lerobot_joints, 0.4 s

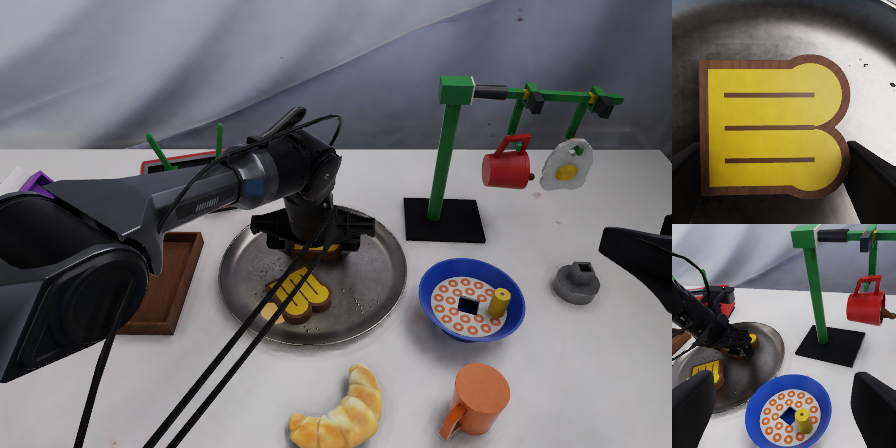R joints -25 54 -24 82 57 -92, 268 -253 242, 82 47 -33, 41 -88 -24, 75. L joints -36 141 -115 11 52 -35, 480 26 18, 34 -2 -94, -6 -100 0, 73. Camera 17 -5 497, 73 0 -68, -1 -100 -1
{"right_j1.pos": -25.3, "right_j2.pos": 54.3, "right_j3.pos": -24.0, "right_j4.pos": 81.6, "right_j5.pos": 57.0, "right_j6.pos": -91.8, "right_grip.pos": 76, "left_j1.pos": -36.1, "left_j2.pos": 140.5, "left_j3.pos": -114.8, "left_j4.pos": 11.3, "left_j5.pos": 52.2, "left_j6.pos": -34.8, "left_grip.pos": 74}

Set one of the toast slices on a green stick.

{"right_j1.pos": -25.3, "right_j2.pos": 54.3, "right_j3.pos": -24.0, "right_j4.pos": 81.6, "right_j5.pos": 57.0, "right_j6.pos": -91.8, "right_grip.pos": 76, "left_j1.pos": -35.1, "left_j2.pos": 135.4, "left_j3.pos": -114.2, "left_j4.pos": 3.5, "left_j5.pos": 48.2, "left_j6.pos": -35.0, "left_grip.pos": 32}
